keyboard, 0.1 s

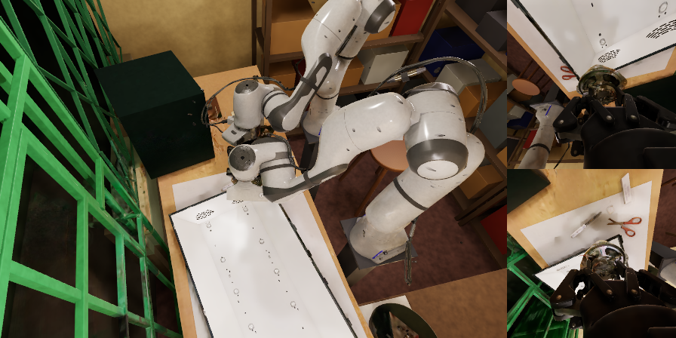R -24 946 624, -1 98 -21, 100 0 -5, 65. L -22 950 592, 2 91 41, -100 0 5, 59. Camera 1147, 0 84 55, 100 0 0

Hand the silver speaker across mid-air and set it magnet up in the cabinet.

R> a1 z14 L> d1 x41
